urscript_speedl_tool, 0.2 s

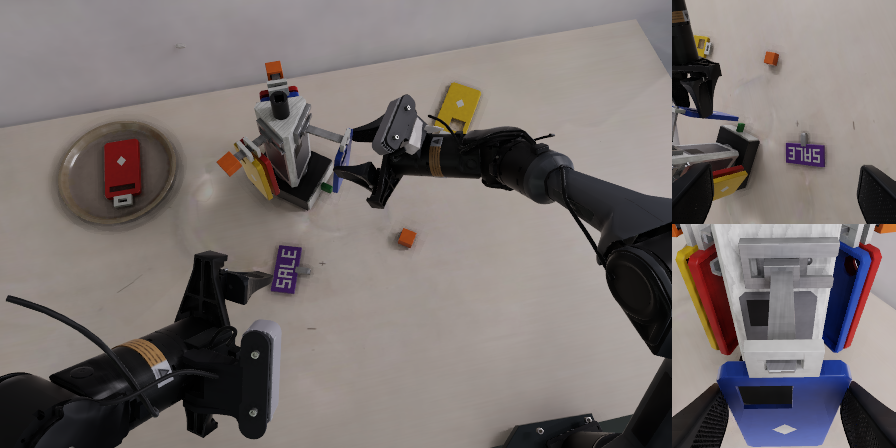R 19 629 373, -83 46 30, 34 0 94, 59. L -82 485 95, 45 76 46, -11 56 -82, 79. Camera 764, 0 92 38, 100 0 0

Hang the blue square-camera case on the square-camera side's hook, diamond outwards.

speedl(in_tool([0.032, 0.000, 0.052, 0.00, 0.00, 0.00]), a=5) # right
rq_move(206) # right
speedl(in_tool([0.000, 0.000, 0.000, 0.00, 0.00, 0.00]), a=5) # left
rq_move(50) # left
